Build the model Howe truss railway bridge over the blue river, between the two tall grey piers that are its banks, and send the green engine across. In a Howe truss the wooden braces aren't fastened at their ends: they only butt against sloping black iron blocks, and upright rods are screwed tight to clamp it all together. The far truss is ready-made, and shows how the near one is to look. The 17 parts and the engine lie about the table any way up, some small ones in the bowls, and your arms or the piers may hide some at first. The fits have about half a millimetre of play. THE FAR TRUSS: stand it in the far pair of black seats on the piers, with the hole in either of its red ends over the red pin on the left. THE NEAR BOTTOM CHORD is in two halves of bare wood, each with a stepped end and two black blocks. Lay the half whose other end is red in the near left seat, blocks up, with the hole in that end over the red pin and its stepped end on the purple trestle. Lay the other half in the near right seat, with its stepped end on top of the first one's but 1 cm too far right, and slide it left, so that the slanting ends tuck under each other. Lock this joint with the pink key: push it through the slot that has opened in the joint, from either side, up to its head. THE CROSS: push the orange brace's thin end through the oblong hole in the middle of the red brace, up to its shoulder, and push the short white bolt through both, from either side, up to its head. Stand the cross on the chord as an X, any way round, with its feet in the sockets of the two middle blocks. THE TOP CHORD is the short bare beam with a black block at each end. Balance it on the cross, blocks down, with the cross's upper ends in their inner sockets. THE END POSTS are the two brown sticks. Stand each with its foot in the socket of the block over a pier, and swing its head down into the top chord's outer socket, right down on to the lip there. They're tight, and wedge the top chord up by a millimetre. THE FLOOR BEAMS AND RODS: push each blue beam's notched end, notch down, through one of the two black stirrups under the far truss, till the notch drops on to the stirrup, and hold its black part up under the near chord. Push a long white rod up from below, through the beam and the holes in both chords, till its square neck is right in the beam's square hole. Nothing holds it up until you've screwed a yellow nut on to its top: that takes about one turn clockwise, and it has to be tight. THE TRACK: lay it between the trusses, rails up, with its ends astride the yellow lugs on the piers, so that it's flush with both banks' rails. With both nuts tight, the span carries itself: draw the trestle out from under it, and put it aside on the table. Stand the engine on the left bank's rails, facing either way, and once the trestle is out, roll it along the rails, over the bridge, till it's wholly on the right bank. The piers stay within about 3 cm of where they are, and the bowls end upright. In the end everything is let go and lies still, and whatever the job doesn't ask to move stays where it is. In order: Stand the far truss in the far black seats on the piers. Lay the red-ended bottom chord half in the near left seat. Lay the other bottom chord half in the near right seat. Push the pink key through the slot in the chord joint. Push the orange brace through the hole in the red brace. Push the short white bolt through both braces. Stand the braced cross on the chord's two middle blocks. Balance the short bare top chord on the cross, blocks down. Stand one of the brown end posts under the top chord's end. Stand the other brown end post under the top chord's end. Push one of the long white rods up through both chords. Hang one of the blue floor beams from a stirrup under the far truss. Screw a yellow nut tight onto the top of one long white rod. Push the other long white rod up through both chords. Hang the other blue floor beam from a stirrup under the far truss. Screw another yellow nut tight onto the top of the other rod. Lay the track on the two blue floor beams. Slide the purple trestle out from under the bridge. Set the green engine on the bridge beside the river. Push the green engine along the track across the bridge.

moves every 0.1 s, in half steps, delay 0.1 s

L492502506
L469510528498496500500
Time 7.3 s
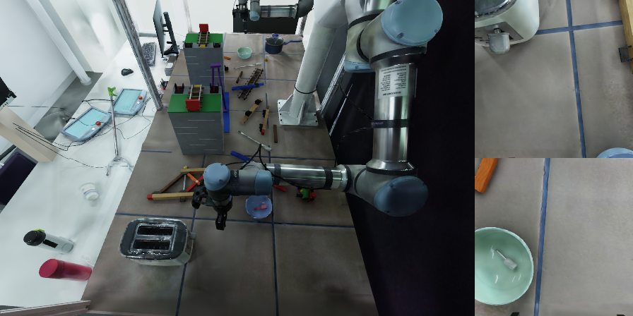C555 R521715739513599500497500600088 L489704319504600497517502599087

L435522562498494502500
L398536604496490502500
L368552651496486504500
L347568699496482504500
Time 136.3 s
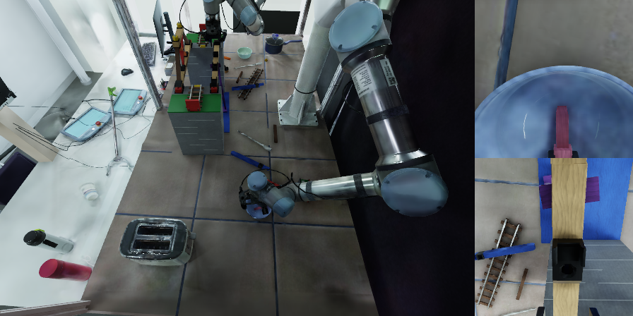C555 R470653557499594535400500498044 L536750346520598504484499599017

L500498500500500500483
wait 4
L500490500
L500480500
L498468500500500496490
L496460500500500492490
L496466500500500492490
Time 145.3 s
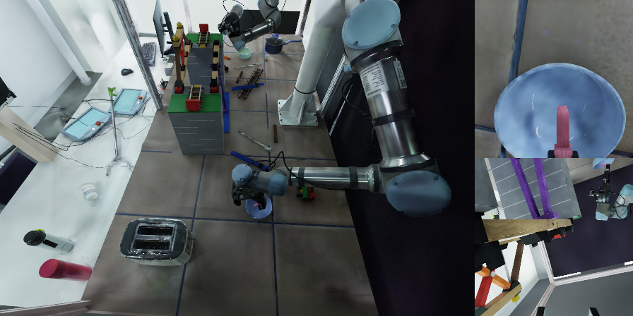C555 R482638570475497403593472476044 L534735346536593503484503599017

hold
L489494521
L464474576496504502490
L434444656492508506490
L417404743489512511490
L432412714490510509490
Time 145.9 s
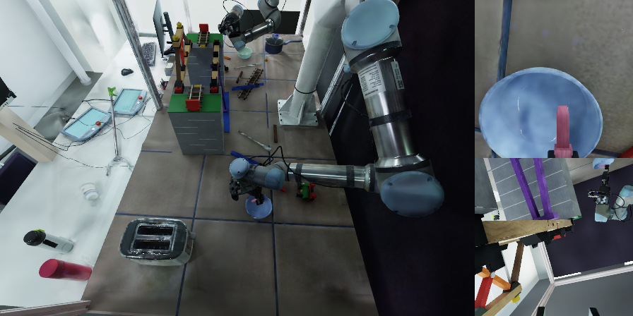C555 R482638570475497403593472476044 L530732354536593501485504599017

L446380761491512513490
L469404694493510510490
L487372731493510514490
L498400674495508510490
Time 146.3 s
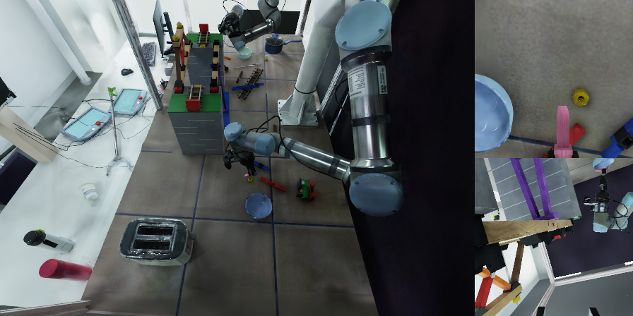C555 R482638570475497403593472476044 L522720383531595496489508599017

L517368699495510514490
L537352700497510516490
L537378658497508514490
L546378642499506514490
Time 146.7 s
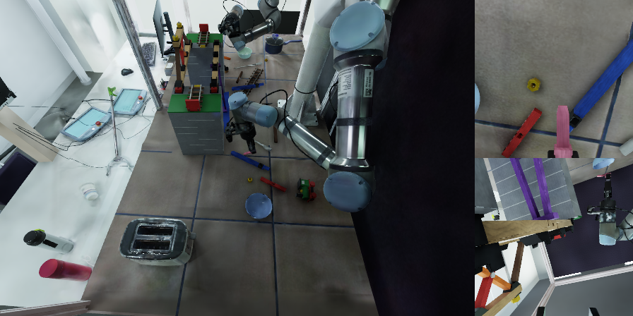C555 R482638570475497403593472476044 L523703409525597492493510599017

L542404604499504510490
L532430570500502508490
L522456543
L513476523
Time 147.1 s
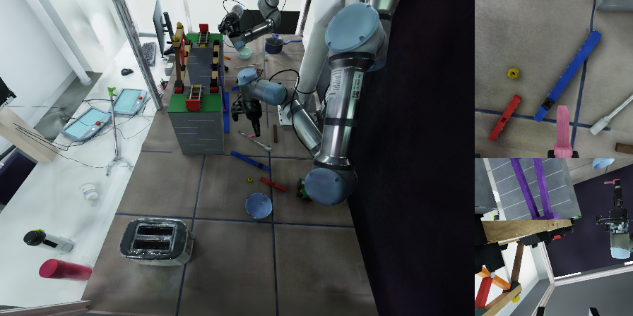C555 R482638570475497403593472476044 L527693420521597492494510599017

L507488512
L504494506
L502496504
hold
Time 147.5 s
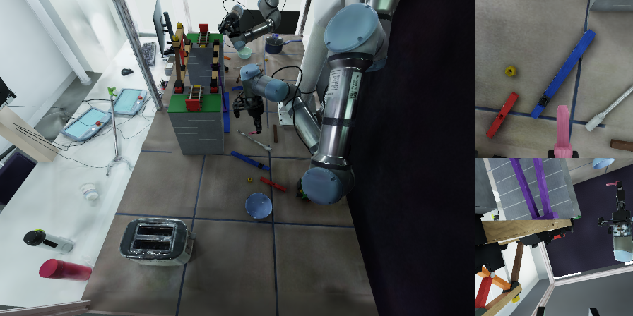C555 R482638570475497403593472476044 L529691422520598492494510599017

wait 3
L494502506
L484500531500502502490
L466494570498504506490
L446488615499506512490
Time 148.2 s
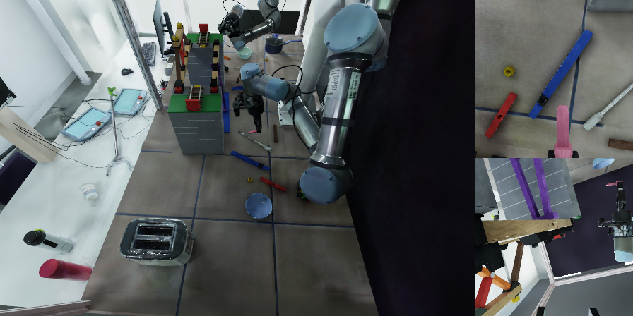C555 R482638570475497403593472476044 L528690424519598492495509599017

L433474664499506516490
L427458706501506522490
L431436738503506524490
L449444693503504520490
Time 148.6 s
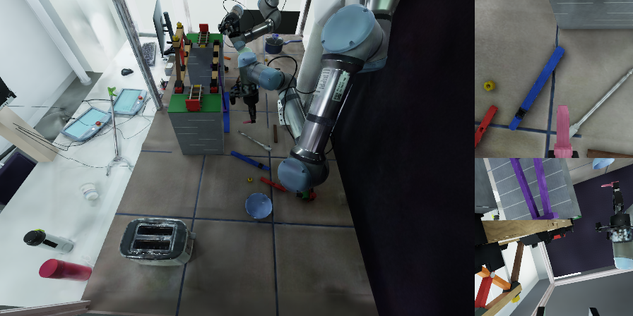C555 R482638570475497403593472476044 L520687445512599491497509600017

L459428703505504520490
L469414708507504520490
L480398715507504520490
L488388711509502520490
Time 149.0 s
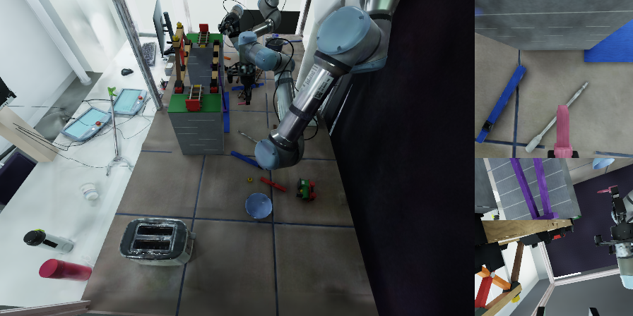C555 R482638570475497403593472476044 L515678470503600494498507600017

L496392682507502518490
L502412638507500514490
L503440590505500510490
L503466552
